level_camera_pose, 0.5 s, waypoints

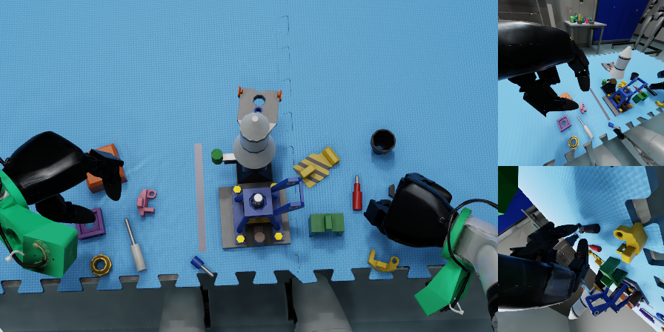R 223 1001 243, 4 86 51, -100 -1 9, 22, tips -2 69 133, -3 98 132, -43 38 56. L -187 850 208, 34 93 -15, -73 16 -66, 28, tips 10 -69 133, 9 -101 134, -37 -38 67. Camera 1040, 0 96 29, 100 0 0
R556750311504586551400499509022t500500500i500500500m500500500 L453712302534593485427516434028t500500500i500500500m500500500

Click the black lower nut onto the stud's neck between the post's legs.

R556756314506586550400501509018 L453712302534593485427516433034i500501500
